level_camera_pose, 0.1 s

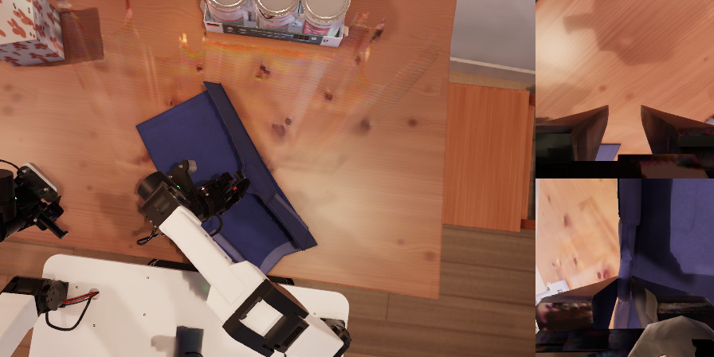R -40 893 42, 62 70 35, -57 71 -41, 12. L -431 873 24, 4 94 33, -69 -21 70, 33. Camera 976, 1 100 6, 100 -1 0
R490723261562570535443571459012 L392718256504594533431479570033

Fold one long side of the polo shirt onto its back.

R490724260564567538444574463000
